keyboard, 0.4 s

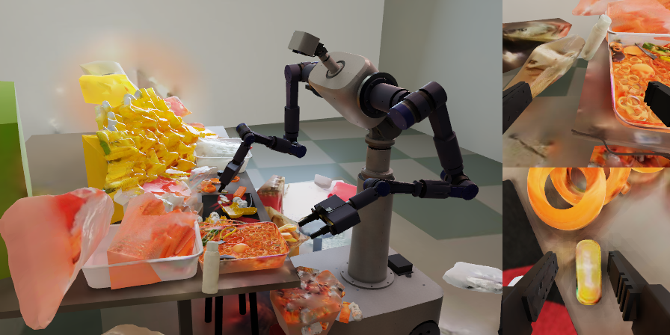R -135 838 2018, -45 88 13, 29 0 96, 36. L 181 696 1337, -88 37 -30, -32 1 95, 82. Camera 861, 0 34 94, 100 0 0

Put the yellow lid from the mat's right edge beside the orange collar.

R> f5 x1
